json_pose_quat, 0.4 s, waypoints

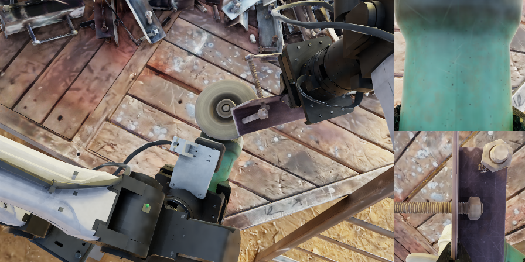R 316 -30 228, 15 23 -96, -64 -72 -27, 3. L 177 13 115, 74 -10 -66, 9 -96 25, 60. Camera 0 0 701, 38 11 -92, 49 -87 10
{"right": {"position": [0.316, -0.030, 0.228], "rotation": [0.134, -0.926, 0.351, -0.028], "gripper": 0.003}, "left": {"position": [0.177, 0.013, 0.115], "rotation": [0.098, 0.908, 0.092, 0.398], "gripper": 0.060}}

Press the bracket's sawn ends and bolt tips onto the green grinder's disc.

{"right": {"position": [0.325, -0.051, 0.181], "rotation": [0.050, -0.955, 0.284, -0.068], "gripper": 0.000}, "left": {"position": [0.196, 0.065, 0.083], "rotation": [0.019, 0.928, 0.120, 0.351], "gripper": 0.020}}
